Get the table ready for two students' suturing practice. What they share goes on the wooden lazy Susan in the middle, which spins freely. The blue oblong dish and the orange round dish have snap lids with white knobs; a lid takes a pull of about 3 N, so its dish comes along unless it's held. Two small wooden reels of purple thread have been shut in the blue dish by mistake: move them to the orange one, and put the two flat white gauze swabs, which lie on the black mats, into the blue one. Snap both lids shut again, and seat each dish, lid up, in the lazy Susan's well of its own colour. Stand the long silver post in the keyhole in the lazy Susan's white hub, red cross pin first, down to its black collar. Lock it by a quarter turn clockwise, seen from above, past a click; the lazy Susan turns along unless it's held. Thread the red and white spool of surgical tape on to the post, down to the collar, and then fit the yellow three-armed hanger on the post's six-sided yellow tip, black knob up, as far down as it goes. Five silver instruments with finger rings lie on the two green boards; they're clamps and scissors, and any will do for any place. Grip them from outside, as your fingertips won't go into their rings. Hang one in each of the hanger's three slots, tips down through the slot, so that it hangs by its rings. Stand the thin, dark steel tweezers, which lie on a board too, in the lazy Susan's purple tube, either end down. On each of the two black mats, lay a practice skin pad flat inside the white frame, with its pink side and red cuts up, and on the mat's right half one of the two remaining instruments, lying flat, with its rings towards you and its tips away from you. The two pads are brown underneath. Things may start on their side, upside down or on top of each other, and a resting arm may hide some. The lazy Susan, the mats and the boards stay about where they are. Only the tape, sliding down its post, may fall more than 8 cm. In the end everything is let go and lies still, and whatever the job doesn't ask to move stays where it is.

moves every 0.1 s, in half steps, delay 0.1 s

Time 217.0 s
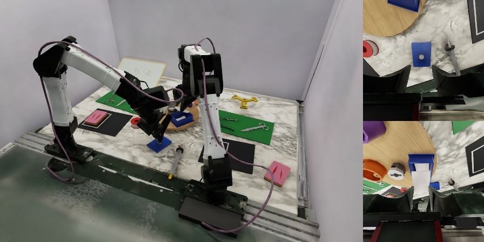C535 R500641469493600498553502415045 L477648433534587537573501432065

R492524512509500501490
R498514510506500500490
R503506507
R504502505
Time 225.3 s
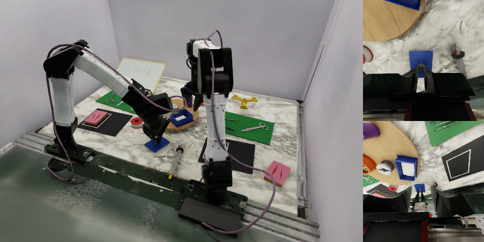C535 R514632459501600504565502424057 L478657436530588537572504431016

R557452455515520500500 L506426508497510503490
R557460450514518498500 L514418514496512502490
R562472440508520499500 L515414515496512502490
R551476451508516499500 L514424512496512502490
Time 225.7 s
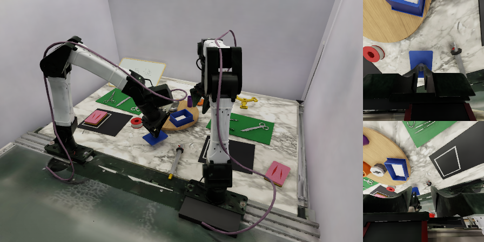C535 R523629450501600505558504418057 L477648438528589536570507429016

R548476458508516499500 L522424517494514500490
R543478458508514499500 L528426525494516500490
R547480452508514499500 L536418535494518500490
R537480463508510499500 L530440526496514500490
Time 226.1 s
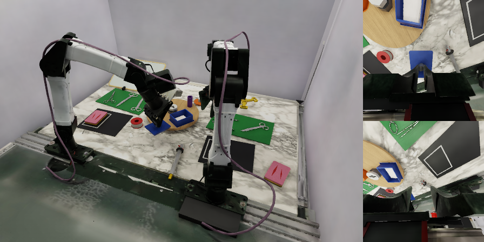C535 R530627442502600505550504413057 L481637443531589534567505426016

R526480474508508499500 L535458527496516502490
R515484485508504499500 L536474530495518504490
R514490481504506500500 L551468544494518502490
R515488483504506500500 L549468540495516498490
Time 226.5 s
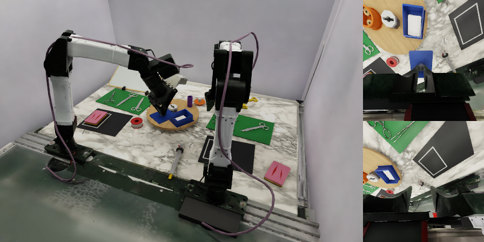C535 R534626438502600506546504411057 L486628448534588532563504422016

R510486492506504500500 L553476545498514494490
R503486497506500498500 L554488547498516494490
R499486498 L565496557497516493490
R499488498 L560498551497514493490
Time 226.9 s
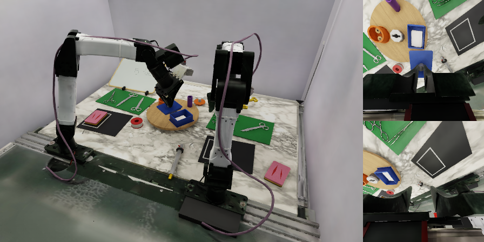C535 R536626437502600506544504410057 L493624456538587531559502420016

R500488500 L561512553499512492490
R500486500506500498500 L565524551500512489490
R500488500506500498500 L574534558501512487490
R502488499 L570532549501510487490
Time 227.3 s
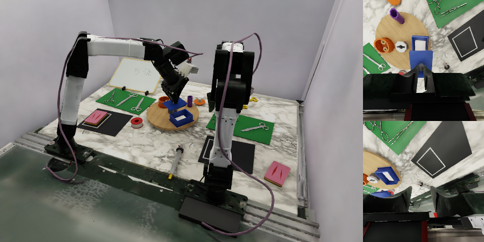C535 R536626437502600506544505410057 L498627465539587530557502418016

R503494501 L554538540500508489490
L541536526499508492490
L536538518499508492490
L529544512498506496490
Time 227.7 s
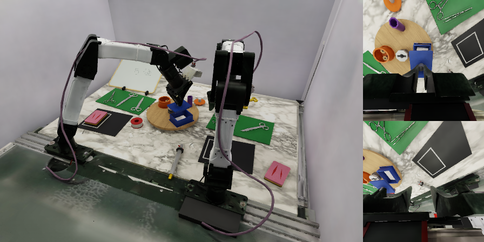C535 R536624437503600509544507410057 L503633471541587530556502417016

L522542510497504497490
L513546505496504500490
L510546502494504502490
L509544501494504502490
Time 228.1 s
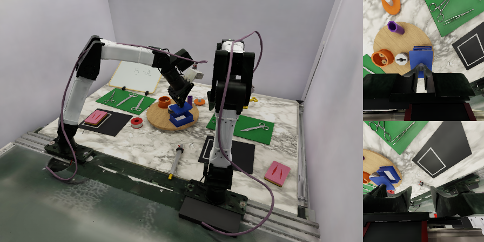C535 R536624437503600509544507410057 L504636473541586530555502417016

L511540500494504500490
L510538498494504500490
L507536497496502500490
L509526496
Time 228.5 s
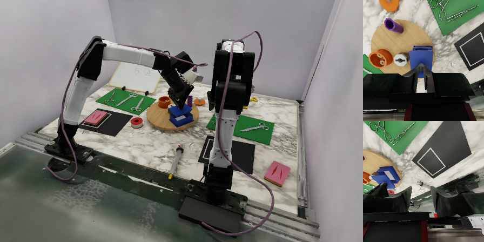C535 R536624437503600509544506410057 L504639473540587529555503416016

L509518496
L512512497
L514512496
L514512496
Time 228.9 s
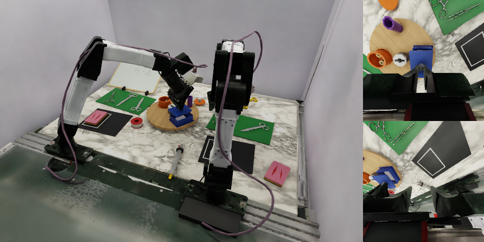C535 R536624437503600508544506410057 L503640473540587529555503416016

L514512496
L512512497
L514512496
L512510497
L512506497
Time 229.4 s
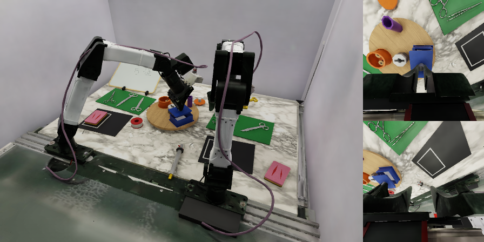C535 R536625437503600508544506410057 L503641472539588528555502416016

L511500500
L512492502
L510490502
L505490502
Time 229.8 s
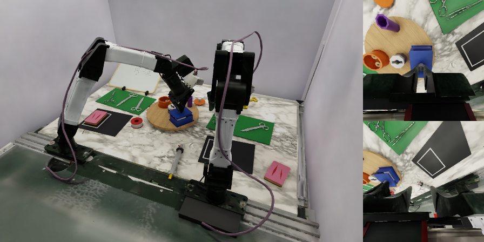C535 R536625437503600508544506410057 L504642472539588527554501416016

L505492502
L501494502
L501494502
hold
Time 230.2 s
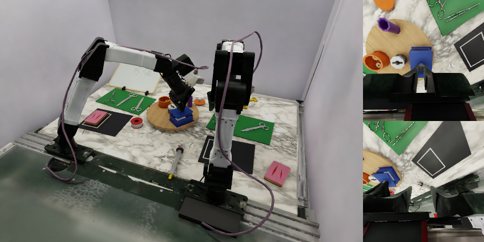C535 R536625437503600508544506410057 L505641472541587527554501416016

hold
hold
hold
hold
L500500500
L502500499502500499490
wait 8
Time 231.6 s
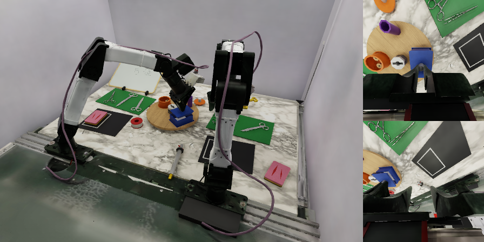C535 R536625437503600508544506410057 L505641473542587527554501416016

L496504500
L496504500
L496504500
L496504500
L496504500
L496504500
L496504500
L496504500
hold
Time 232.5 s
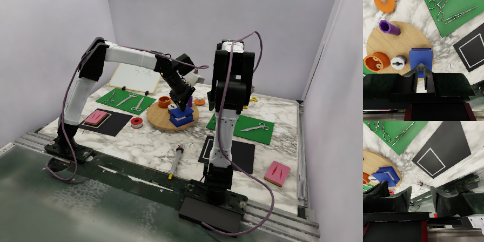C535 R536625437503600508544506410057 L505641473542587527554501416016

hold
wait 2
L501512497503502501490
L502528495503502503490
L495538493503502507490
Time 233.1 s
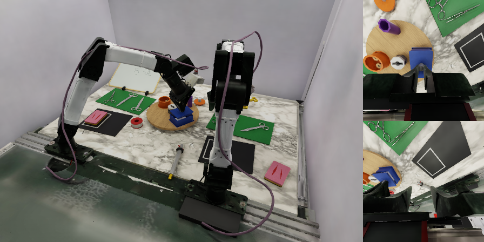C535 R536625437503600508544506410057 L505642473541587528554501416016

L490540491499504509490
L484542487496504512490
L474552480492504518490
L473550481493504520490
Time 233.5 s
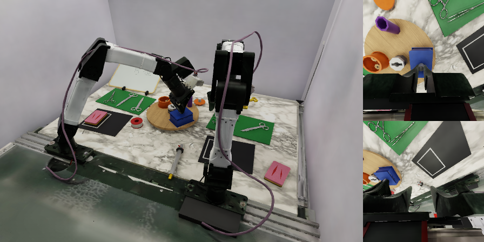C535 R536625437503600508544506410057 L505644473541587529554502416016

L479538487495502515490
L485530491496502512490
L484530492496502512490
L484530492496502512490
L484530492496502512490
L484530492496502512490
L494518496500502504490
L505506502504502498490
L504508500502502499490
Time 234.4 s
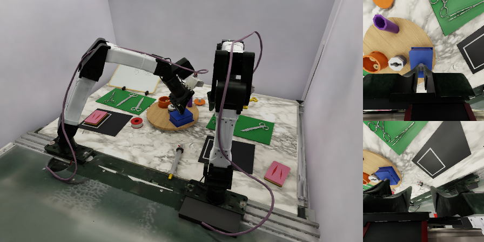C535 R536625437503600508544506410058 L504645472540587528554502416016

L504506498501502502490
L502506499
L502506499
L502506499
L502506499
L502506499
L502506499
L502506499
L502504499
L502506499
L502504499
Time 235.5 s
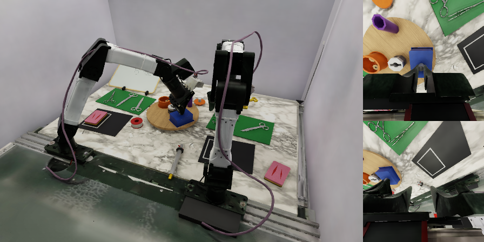C535 R536625437503600508544506410058 L505646473541587528554502416016

L502504499
L499504498
L497504499
L497504497
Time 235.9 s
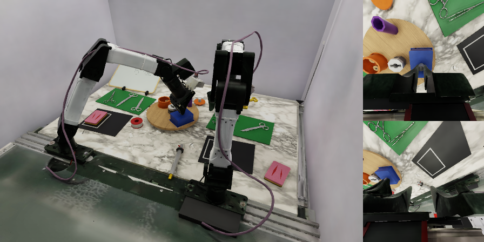C535 R536625437503600508544506410058 L505646473541587528554502416016

L497504497
L497502497
L497500497
L499498498
L501496497
L501496497
L501496497
L499496498499500498540
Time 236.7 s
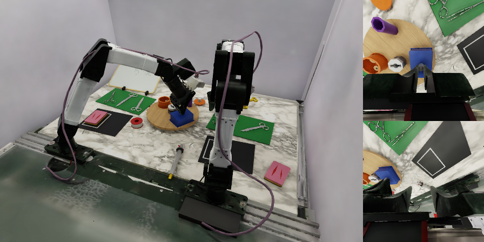C535 R536625437503600508544506410058 L505645473540587529553503415016

L499496498499500498540
L501496497499498498536
L504496490494498496500
L504496488491498495500
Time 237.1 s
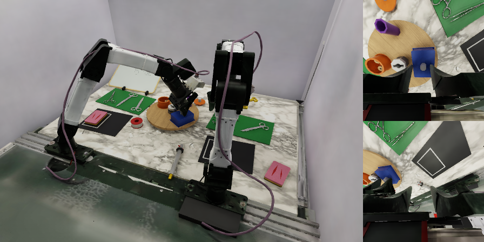C535 R536625437503600508544506410058 L505645474539587532553507416055

L504496488494500496500
L504496488494500496500
L502496490494500496500
L501496493
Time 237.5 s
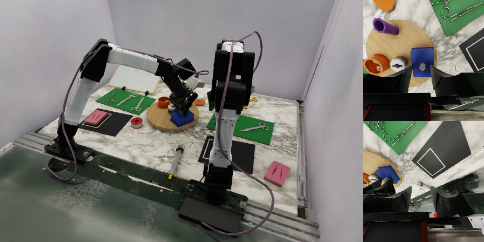C535 R536625437503600508544506410058 L505646473539587530553505415055

L495488493496500500500
L487480495497498503500
L483464496
L483448496
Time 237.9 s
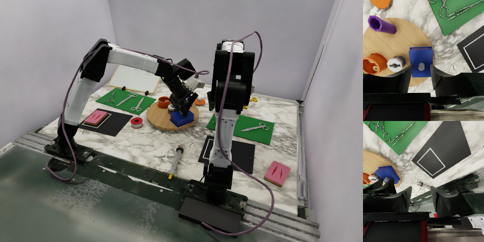C535 R536625437503600508544506410058 L505646472539588527553503415055

R507504517502492495500 L478426500503498501500
R514510533505482487500 L479402507507496495500
R520520552506476482500 L462390514511492491500
R526530567506472478500 L448380520512488486500
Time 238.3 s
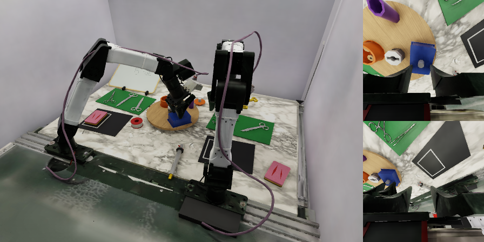C535 R537625438504600508546505411058 L500645469532592523553503415055

R524530568506472478500 L443384524514488486500
R523528577508472477508 L426402524511486491500
R522522584512474478508 L416424526510486494500
R521522593514472477506 L406436530510484498500
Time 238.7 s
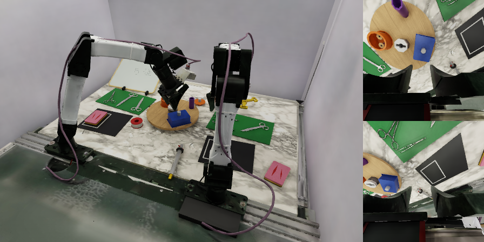C535 R539630447511599509557502418062 L492632467535590525555501416055

R518518579514478481500 L422444530509486496500
R518512584516480480500 L435434531512486493500
R518504590520480481500 L439436530511486491500
R519500607526480478500 L432438528511486491500
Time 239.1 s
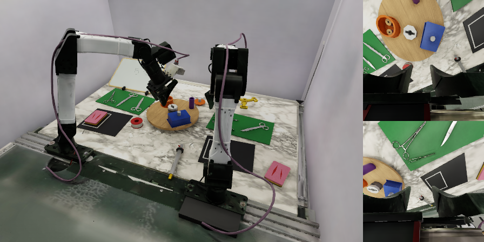C535 R541634457516597515565501424065 L481628468533591526559502419055

R514500590523482482500 L443444530511488491500
R512494590523484482500 L458448528511490491500
R511488595525484483500 L470456528512492493500
R511480610531484481500 L471464525510492494500
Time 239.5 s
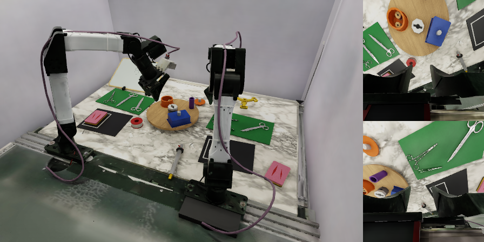C535 R543635469521595525571503430065 L474623469534590528562501422055

R509484594528486484500 L474468526510492494500
R502484594527486482500 L483466527512494493500
R498482598527486482500 L494464526513494490500
R493478613531484481500 L500466526513496490500
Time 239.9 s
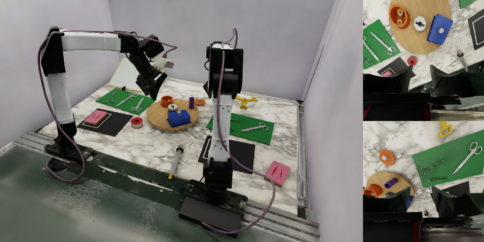C535 R543634481524590536576506435065 L471622469533590528563501423055

R495480591528486484500 L500468526511496491500
R487488588525484483500 L500468526513496490500
R480494588524482484500 L500468526513496490500
R472498600525482481500 L500468526514496492500
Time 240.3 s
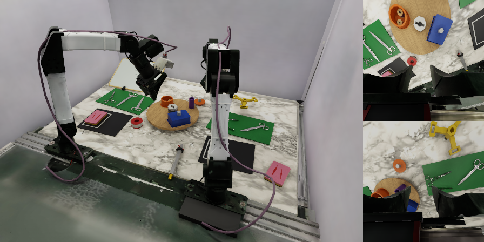C535 R541633492526585546581508441065 L471622469533590528563501422055

R457512600521478483500 L500468526514496492500
R449522591516478482500 L499468524511496491500
R447526585517478484500 L501472523512496493500
R451532575514482486500 L503480518508498494500
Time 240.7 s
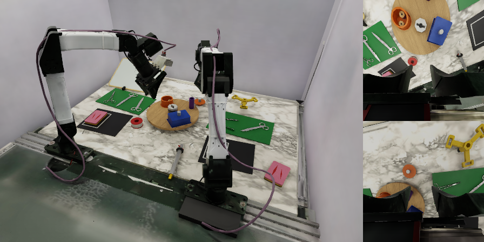C535 R534637503525581553587506451065 L471620470535589530564501423055

R459532563512484488500 L505490511506500498500
R467526555512488488500 L505496507
R476516547511492491500 L504498505
R483508542512494493500 L503498503
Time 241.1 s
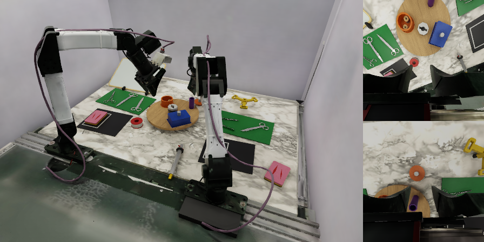C535 R527645509523580555591502458065 L471618472536587533565502424055

R488506538512496493500 L505498502
R492506532511498495500 L505498502
R493508529510498494500
R492504527509498496500 L502506499
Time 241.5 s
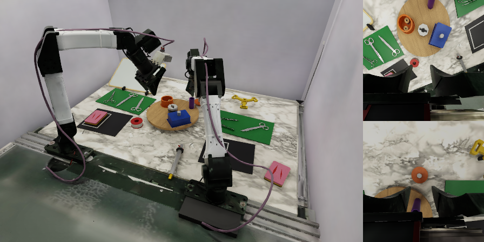C535 R526648511523580556592501460065 L471617472537587534564502424055

R496504526509498496500 L499508498
R499502524509500496500 L499508498
R501498523509500496500 L499508498
R501496519507500497500 L499508498
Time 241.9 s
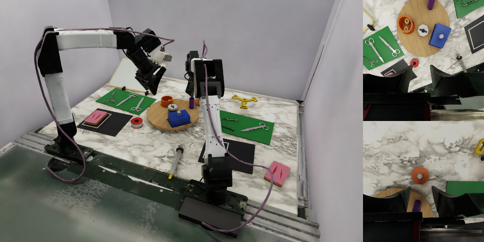C535 R526651512523580555592500461065 L472617472537587534564502424055

R502492514508500499500 L499506498
R502490516508500499500 L499504498
R502490516508500499500
R502490516508500499500
R502490516508500499500
R500490515508500499500
R500490515508500499500
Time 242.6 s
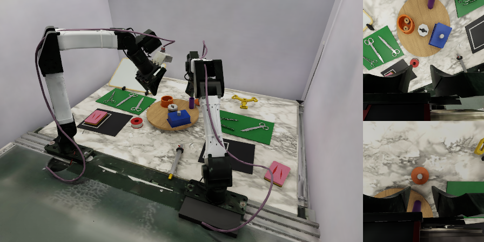C535 R526651512523580556592500461065 L472618472536587533564502424055

R501492513506500498500
R503494507
R502496504
R502496504
